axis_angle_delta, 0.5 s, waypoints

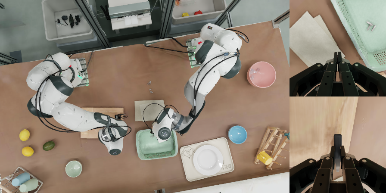R 356 -209 51, -58 5 -81, -81 4 58, 12. L 455 41 117, -7 -9 -99, 82 -57 -1, 4. Camera 344 -4 1380, -7 1 -100, 18 98 0

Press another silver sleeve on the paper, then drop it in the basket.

right position: -1.1 -0.9 1.3; rotation: 0.40 -0.22 0.89 1.1; gripper: 0.0
left position: 8.1 -1.7 1.4; rotation: 0.35 -0.37 -0.86 16.6; gripper: 0.0
